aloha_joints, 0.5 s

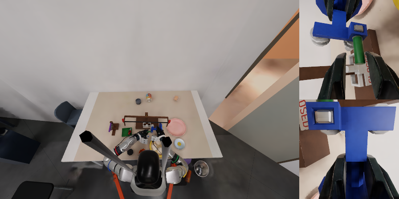R joints -29 -36 36 -32 -46 35 25, 359 -52 146, 91 38 -14, 20 -12 97, 20. L joints -38 59 -35 -31 10 14 -27, 318 27 140, 60 -70 -38, -46 7 -88, 25. Camera -71 -6 1077, 63 2 -78, 3 -100 0
[-0.663, 1.033, -0.609, -0.543, 0.173, 0.236, -0.480, 0.30, -0.511, -0.624, 0.621, -0.555, -0.798, 0.616, 0.430, 0.24]

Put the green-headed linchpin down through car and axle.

[-0.602, 1.109, -0.534, -0.608, 0.113, 0.215, -0.474, 0.31, -0.511, -0.625, 0.621, -0.554, -0.798, 0.616, 0.430, 0.00]
